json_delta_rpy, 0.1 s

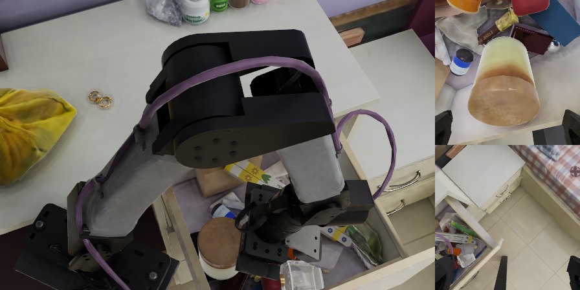R 283 -274 315, 48 0 -88, -1 -100 -1, 90. L 134 52 -70, -9 29 -95, -97 -26 1, 89. Camera -116 5 716, 44 18 -88, 40 -92 1

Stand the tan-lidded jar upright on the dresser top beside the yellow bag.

{"left": {"position": {"x": -0.2, "y": 0.8, "z": -5.0}, "grip": 1.00}}
